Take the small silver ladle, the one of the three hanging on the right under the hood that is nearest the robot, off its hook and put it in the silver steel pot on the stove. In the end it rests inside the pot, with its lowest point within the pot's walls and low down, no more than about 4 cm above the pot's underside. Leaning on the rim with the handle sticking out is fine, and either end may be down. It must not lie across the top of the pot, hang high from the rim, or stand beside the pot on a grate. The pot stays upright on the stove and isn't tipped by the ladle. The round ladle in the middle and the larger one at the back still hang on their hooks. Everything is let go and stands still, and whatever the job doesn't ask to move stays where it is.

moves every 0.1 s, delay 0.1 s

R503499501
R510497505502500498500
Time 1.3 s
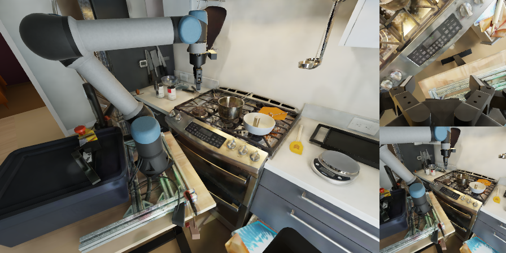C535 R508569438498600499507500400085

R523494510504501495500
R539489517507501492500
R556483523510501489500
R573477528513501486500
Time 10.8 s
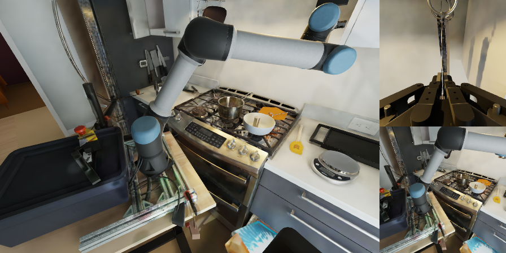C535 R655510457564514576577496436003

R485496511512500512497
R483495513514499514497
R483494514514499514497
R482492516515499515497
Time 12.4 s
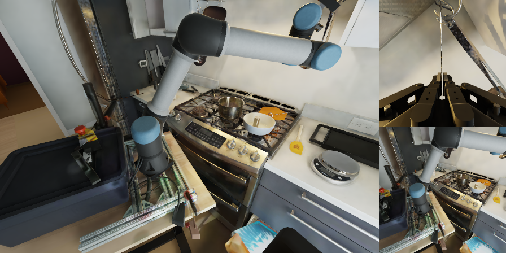C535 R642503469559506581562560450003

R492479505505500504497
R490478507503500502497
R489477509
R487477510
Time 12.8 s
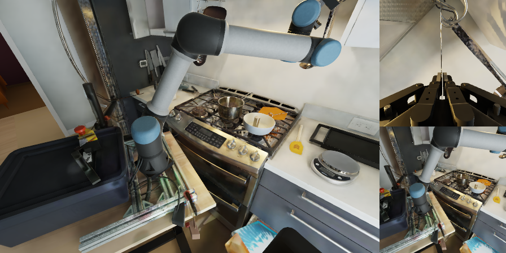C535 R640500471559506581560564452003

R487477510
R489481508
R491485505
R494488503
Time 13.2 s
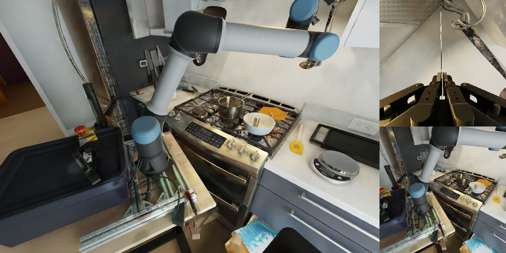C535 R639496473559505581560564452003

R495491502
R496492501
R497493501
R497494500
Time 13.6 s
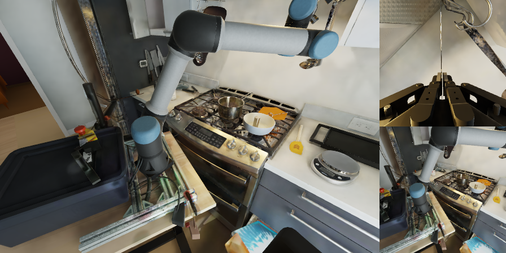C535 R638495473559505581560564452003

R498495500
R499497500
hold
hold
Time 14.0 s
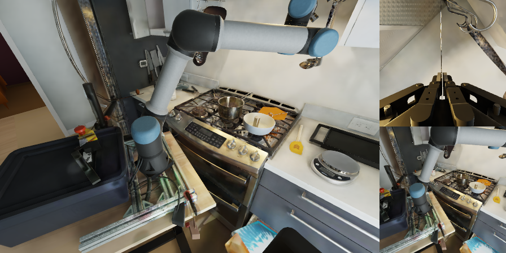C535 R637493473559505581560564452003

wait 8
R500506501
R499518503499501499497
R496537505498502499497
R491560509496504498497
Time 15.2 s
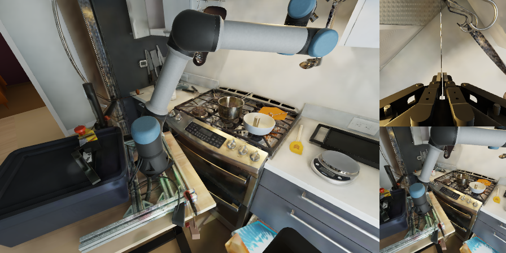C535 R637495474559505581561563452003

R483582511495506497497
R471601513493507496497
R458614513492508495497
R443622511490509495497
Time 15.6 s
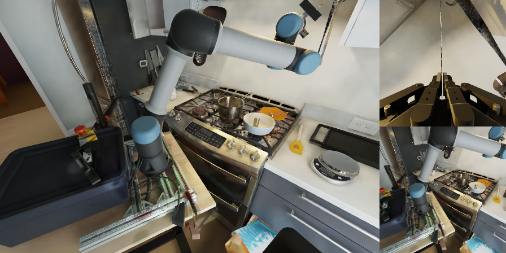C535 R634513476562507578560561447003

R451594508492507496497
R440594505492508496497
R430593501491508495497
R418596498490508495497
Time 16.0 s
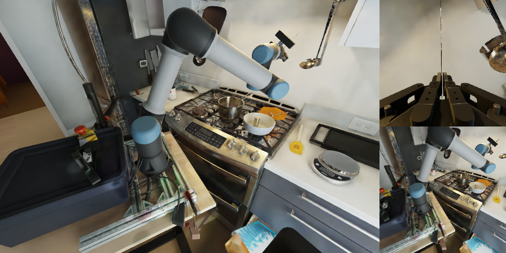C535 R620542478568510572557554438003

R432574497492507496497
R426569494492506496497
R425561491492506496497
R424556489492506497497
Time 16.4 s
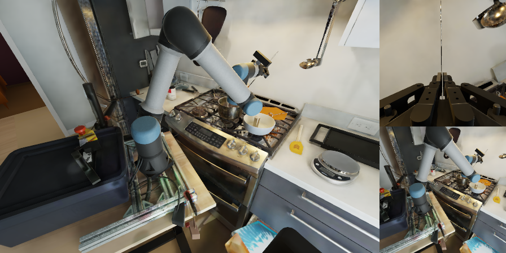C535 R605560478572513568555548432003

R430548489493505497497
R444535490494504498497
R462522493496503498497
R477511495498502499497
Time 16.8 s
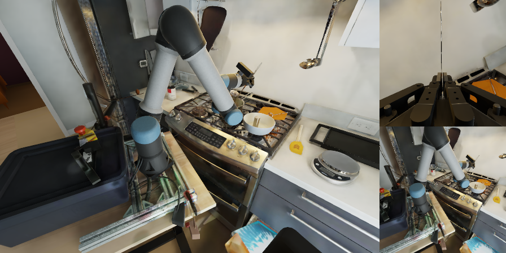C535 R589572475575515564553543427003

R487505497
R493501499
R496500499
R497499500
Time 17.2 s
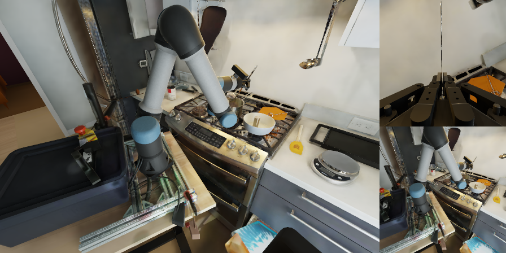C535 R585574474576515563553541426003

R498499500
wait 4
R502508500
R505528499
R506554499
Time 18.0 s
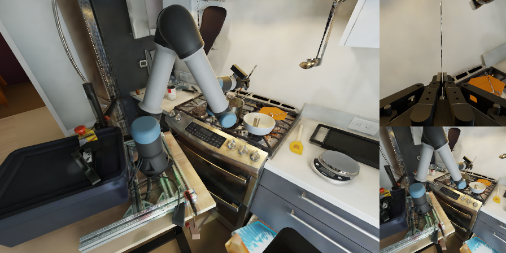C535 R584574474577515563553541426003

R506577497
R503587496
R501578495
R500557496
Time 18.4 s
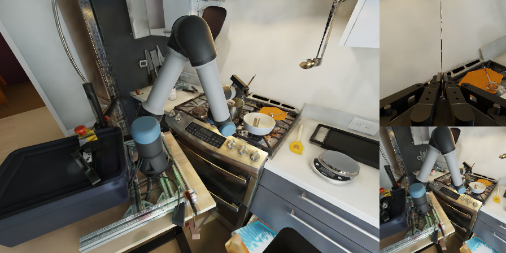C535 R585589474576515563553541426003

R500537497
R500521498
R501512499
R501507499
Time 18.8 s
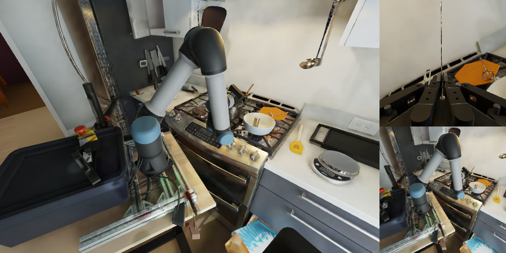C535 R584599474576515563553541426003

R502505499
R502503499
R501502499
hold
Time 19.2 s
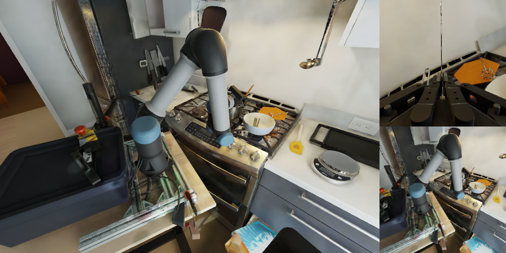C535 R585601473576515563553541426003

hold
hold
hold
R500499500500500500525
R500499500500500500525
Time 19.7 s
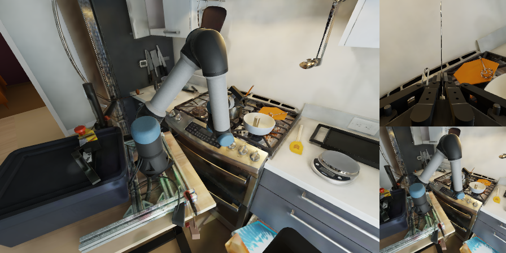C535 R585601473576515563553541426003

R500499500500500500525
R500499500500500500525
R500499500500500500515
hold
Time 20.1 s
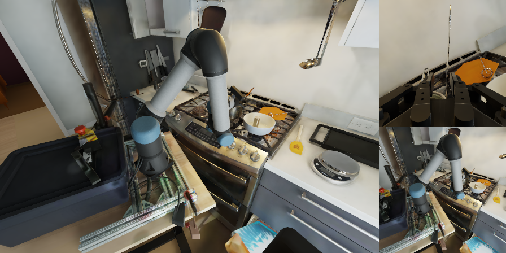C535 R585601473576515563553541426028

hold
hold
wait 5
R495499496500500500519
R491498493500500500519
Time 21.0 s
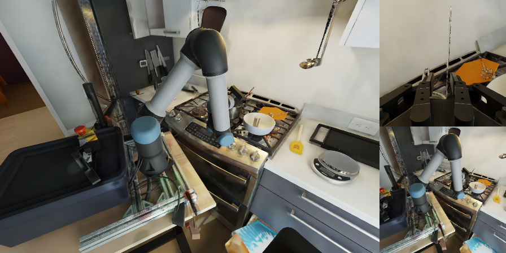C535 R585601473576515563553541426027

R487497489500500500519
R488497491500500499519
R487495489500500499526
R487494489500500499518
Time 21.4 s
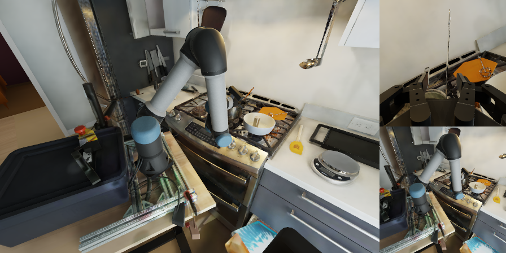C535 R582600471576515563553541426046

R486492489500500500518
R487492489500500500518
R487490489500500500523
R487487489500500500517
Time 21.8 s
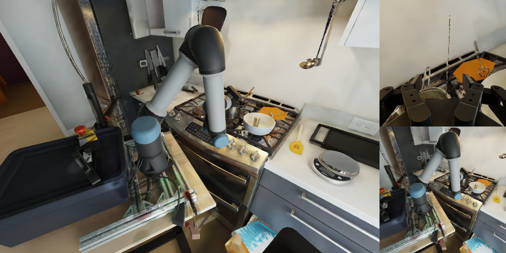C535 R579599469576515563553541426064

R487485489500500500517
R489486491500500500517
R490485492500500500510
R492483494
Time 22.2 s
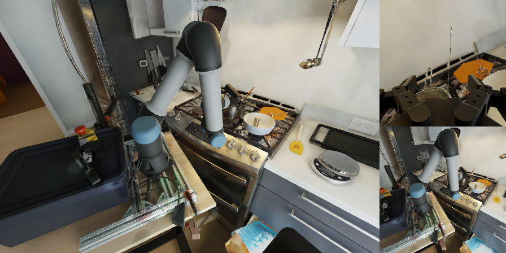C535 R576595466576515563553541426081

R492481494
R493482495
R495486496
R497491498
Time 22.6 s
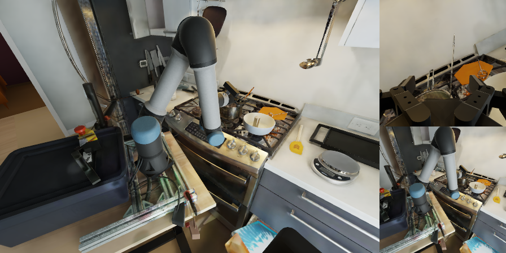C535 R574591465576515563553541426085

R499495499
R500498499
hold
hold
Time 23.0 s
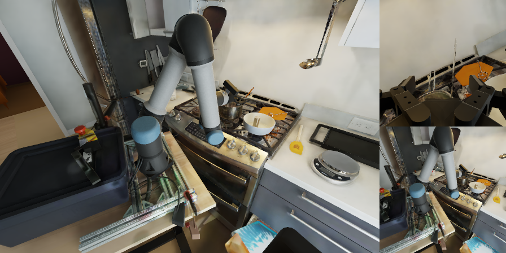C535 R574590464576515563553541426085

hold
hold
hold
hold
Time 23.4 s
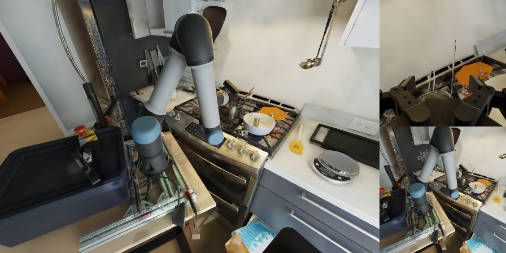C535 R574590464576515563553541426085

hold
hold
hold
hold
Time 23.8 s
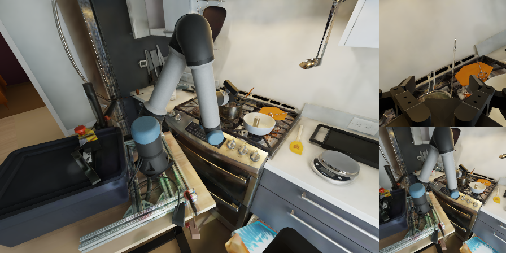C535 R574590464576515563553541426085

hold
hold
hold
hold
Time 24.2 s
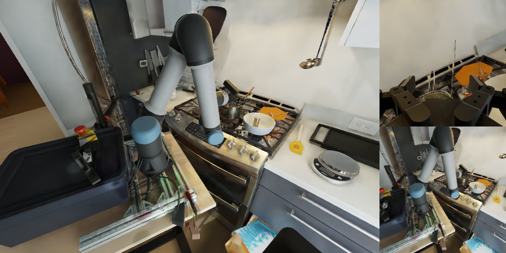C535 R574590464576515563553541426085

done
